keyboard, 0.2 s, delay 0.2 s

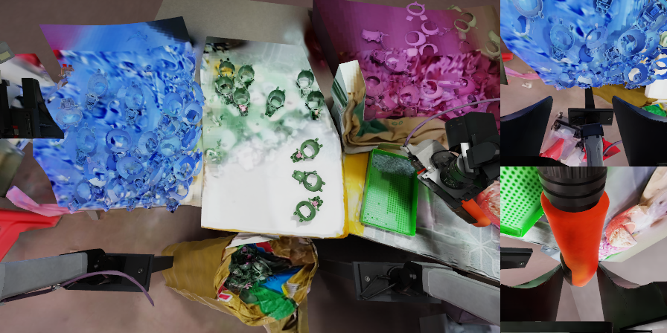R 518 553 118, 42 91 2, 75 -36 55, 46. L -430 394 216, 0 90 44, 100 0 -1, 87. Camera 705, 0 94 34, 100 0 0

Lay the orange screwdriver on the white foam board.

R> a20 w5 q5 x26
